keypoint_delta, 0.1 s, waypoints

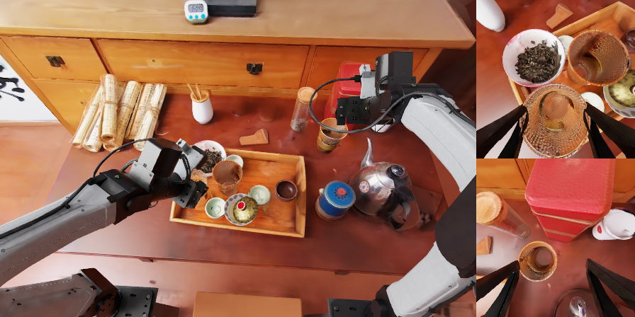R 311 540 479, 0 81 59, 100 -1 0, 89. L -121 602 306, 35 80 49, 81 0 -58, 73. Camera 709, -1 85 53, 100 1 0

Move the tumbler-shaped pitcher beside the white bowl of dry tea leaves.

R501501499493498502502499502 L502500500510501494482501508
